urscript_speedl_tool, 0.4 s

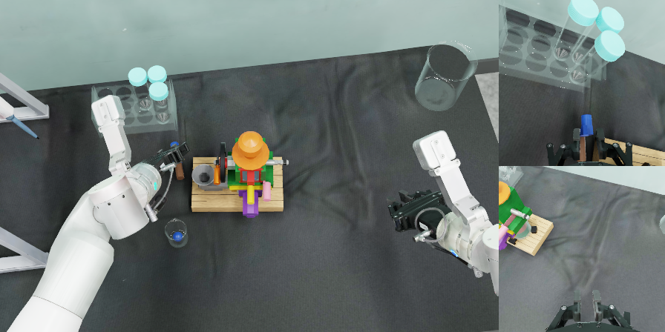R 239 909 385, -32 71 63, 89 -1 46, 15. L -150 1018 526, 15 69 71, 90 -40 19, 21. Camera 1083, 0 90 44, 100 0 0

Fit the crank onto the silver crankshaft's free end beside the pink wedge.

speedl(in_tool([0.000, -0.001, 0.000, 0.00, 0.00, 0.00]), a=5) # right
rq_move(201) # right
speedl(in_tool([0.004, 0.001, 0.052, 0.04, -0.03, 0.02]), a=5) # left
rq_move(146) # left
